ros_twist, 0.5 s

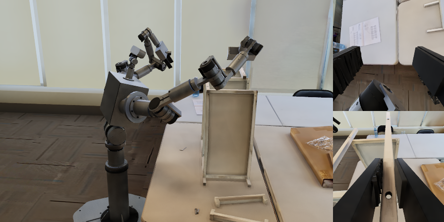R 697 -247 609, 39 77 -51, 89 -46 -1, 16. L 555 440 469, 56 0 -83, -43 -85 -29, 72. Base. Head 0 31. Camera -344 -1851 996, 33 88 -34, 94 -35 0

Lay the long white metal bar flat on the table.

right_twist: {linear: {x: -0.001, y: 0.002, z: 0.000}, angular: {x: -0.02, y: 0.00, z: 0.00}}
right_gripper: {position: 0.000}
left_twist: {linear: {x: 0.000, y: 0.000, z: 0.000}, angular: {x: 0.00, y: 0.00, z: 0.00}}
left_gripper: {position: 0.072}
cmd_vel: {linear: {x: -0.046, y: -0.004}, angular: {z: -0.037}}
head: {pan: 0.00, tilt: 0.00}
